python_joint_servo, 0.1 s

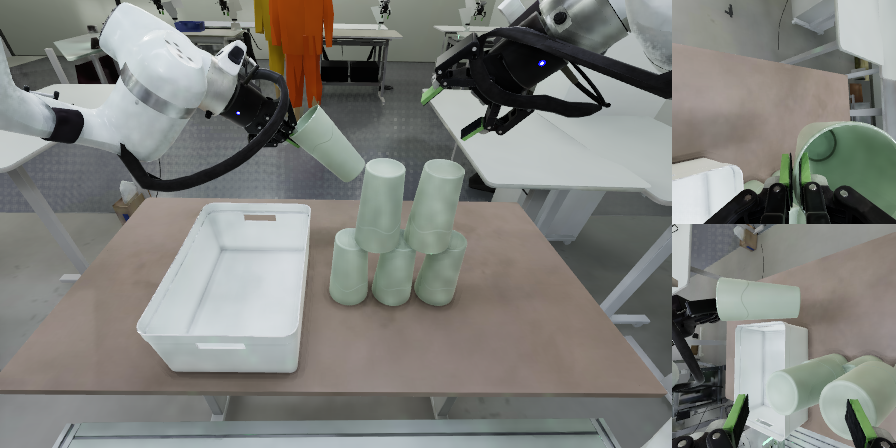R joints 40 -42 -13 -136 14 132 31, 413 -165 395, 36 55 -75, -2 -80 -60, 83. L joints -48 -9 24 -123 -51 146 5, 562 85 293, 34 -69 -64, 0 -68 73, 6. Camera -79 11 576, 78 -2 -63, -1 -100 2
right.servo_j([0.694, -0.727, -0.233, -2.382, 0.237, 2.312, 0.538])
right.gripper.move(0.083)
left.servo_j([-0.844, -0.158, 0.416, -2.152, -0.885, 2.555, 0.087])
left.gripper.move(0.006)

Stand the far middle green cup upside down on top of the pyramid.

right.servo_j([0.769, -0.750, -0.315, -2.413, 0.360, 2.398, 0.468])
left.servo_j([-0.876, -0.239, 0.431, -2.210, -1.083, 2.554, 0.204])
left.gripper.move(0.000)
